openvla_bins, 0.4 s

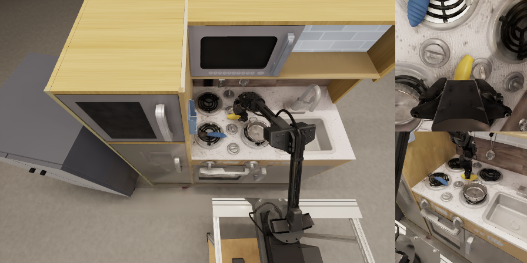R 179 -78 836, -7 26 96, -39 -89 22, 45. Camera 767, 0 -44 -90

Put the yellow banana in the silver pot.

127 133 149 129 129 129 232
